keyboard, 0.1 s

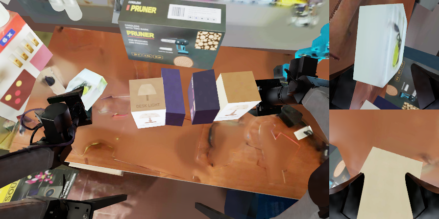R 297 643 298, -25 90 35, 9 38 -92, 69. L -298 649 302, -19 47 86, -7 -88 46, 87. Camera 708, 0 93 37, 100 0 0

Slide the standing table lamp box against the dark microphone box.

R> a8 f1 s1 L> d4 r2 s13 k4 e1 j1 x1
